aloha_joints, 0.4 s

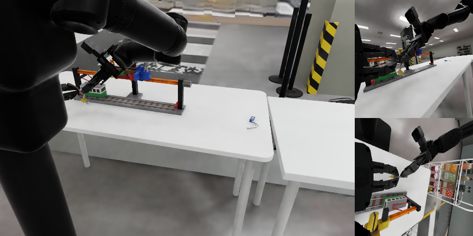R joints -59 -25 86 -81 -35 17 37, 464 128 115, 1 77 -64, 99 7 10, 6. L joints -23 62 -78 -95 -46 8 40, 450 161 118, 72 -69 -4, 10 16 -98, 6. Camera -420 -484 559, 84 19 -50, 22 -98 1
[-0.405, 1.074, -1.364, -1.666, -0.806, 0.147, 0.689, 0.07, -1.037, -0.434, 1.504, -1.411, -0.619, 0.300, 0.638, 0.07]

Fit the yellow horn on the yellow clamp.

[-0.405, 1.074, -1.364, -1.666, -0.806, 0.147, 0.691, 0.26, -1.036, -0.437, 1.504, -1.410, -0.618, 0.297, 0.639, 0.00]
